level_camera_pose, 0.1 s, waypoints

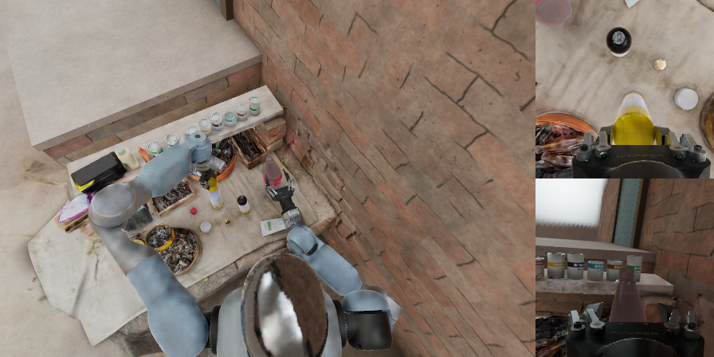R 33 1024 528, -30 8 95, 95 -7 31, 71. L -237 1132 527, -1 100 0, -45 -1 -89, 52. Camera 1350, 0 90 44, 100 -1 0
R508756382470508595595493531071 L441783382499600500455499411052

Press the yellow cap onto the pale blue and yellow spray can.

R508756382470508595595493530070 L441783382498600499455498411018
